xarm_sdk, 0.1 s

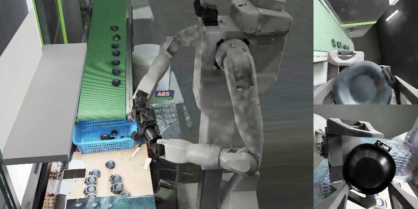R 436 25 322, 2 100 -4, 98 -2 22, 53. L 431 33 348, 44 -85 28, -19 22 96, 74. Base. Head -6 61. Camera 435 1464 1418, -5 -82 -56, -100 6 0
right.set_servo_cartesian([435.9, 25.1, 322.1, 99.2, -77.3, 169.7])
right.set_gripper_position(503)
left.set_servo_cartesian([430.7, 33.1, 347.9, 73.5, -3.3, 28.5])
left.set_gripper_position(703)
base.move(0.0, 0.0, 0.0)
head.move(-5.7, 60.6)

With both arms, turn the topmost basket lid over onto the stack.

right.set_servo_cartesian([435.9, 25.0, 321.9, 99.2, -77.3, 169.7])
right.set_gripper_position(457)
left.set_servo_cartesian([430.2, 33.9, 345.8, 74.0, -3.3, 28.4])
left.set_gripper_position(646)
